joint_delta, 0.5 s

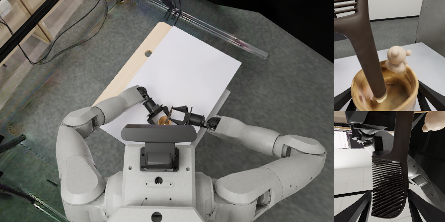R joints -42 -58 93 104 136 -34 -14, 407 -44 189, 26 97 -2, -96 26 -7, 54. L joints 47 26 -91 -58 46 -37 89, 398 -3 51, -76 -61 -24, -62 78 -1, 81. Camera -12 -21 1445, 33 0 -94, 1 -100 0

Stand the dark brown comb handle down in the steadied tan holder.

R519513491479508492498488 L500500500500500500500459
